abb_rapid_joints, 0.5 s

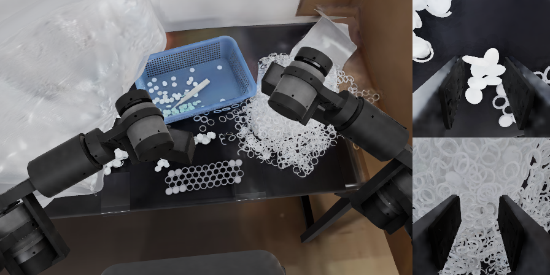R joints 156 -93 35 71 34 -111 -91, 494 -255 82, 25 -15 -95, -60 -80 -3, 30. L joints -134 -110 154 -69 -28 98 -51, 425 57 27, 10 -7 -99, -32 -95 3, 31. Camera 66 -6 868, 43 -4 -90, -10 -100 0
T_ROB_R: MoveAbsJ [155.6,-93.4,34.9,70.9,33.5,-111.2,-91.1], vmax, fine, tool0;
T_ROB_R: g_MoveTo 29.8;
T_ROB_L: MoveAbsJ [-133.8,-109.6,154.3,-68.8,-28.3,98.2,-50.6], vmax, fine, tool0;
T_ROB_L: g_MoveTo 30.5;

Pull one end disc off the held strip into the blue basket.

T_ROB_R: MoveAbsJ [159.1,-101.0,52.1,62.9,42.1,-111.8,-70.7], vmax, fine, tool0;
T_ROB_R: g_MoveTo 29.5;
T_ROB_L: MoveAbsJ [-118.6,-94.3,161.3,-107.6,-10.7,88.7,-38.5], vmax, fine, tool0;
T_ROB_L: g_MoveTo 0.0;
